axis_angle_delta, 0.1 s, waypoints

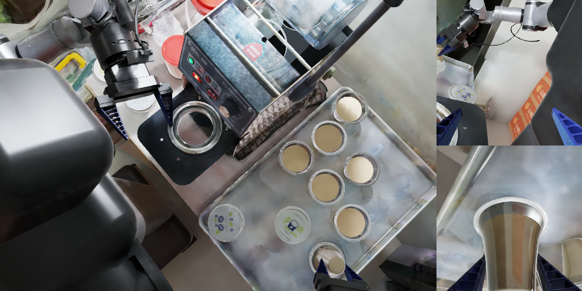R 309 -507 73, 34 26 -90, -64 77 -2, 55. L 178 18 281, -27 -96 0, -83 23 50, 103. Camera 191 -191 951, 11 13 -99, 76 -65 0

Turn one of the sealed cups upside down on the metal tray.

right position: -0.2 0.0 -1.5; rotation: 0.47 0.74 -0.49 0.2; gripper: 5.1
left position: 0.0 0.0 0.0; rotation: 0.72 0.64 0.28 0.4; gripper: 10.3
